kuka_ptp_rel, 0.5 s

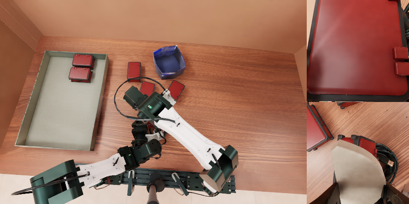R joints 53 108 104 -80 16 94, 269 16 187, 26 -10 -96, -67 -73 -10, 45. L joints -62 78 23 9 -53 39, 249 71 100, 90 2 -43, -42 -21 -88, 72. Camera 74 20 893, 33 1 -94, 7 -100 1

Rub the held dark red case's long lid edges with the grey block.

R: PTP_REL {A1 -7.51, A2 -5.34, A3 -0.88, A4 -0.49, A5 0.11, A6 0.21}
R: GRIP(0.0)
L: PTP_REL {A1 5.14, A2 -5.03, A3 3.75, A4 -11.21, A5 13.09, A6 -8.90}
L: GRIP(30.4)
